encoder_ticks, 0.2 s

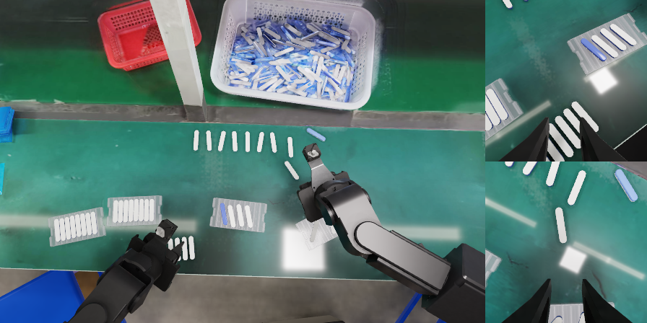R joints -47 25 66 -86 -52 -36 66, 517 -102 69, 38 13 -91, 31 -95 0, 28. L joints 39 -51 -68 101 58 7 -37, 439 192 66, 48 -41 -77, -65 -76 0, 28. Camera 354 59 896, 28 -3 -96, -10 -99 0
1511,2327,2797,1067,1457,1642,2800,28,2496,1463,1269,3192,2711,2123,1628,28

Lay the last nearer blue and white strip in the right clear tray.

1468,2289,2798,1179,1432,1742,2779,30,2496,1463,1269,3192,2711,2123,1628,28
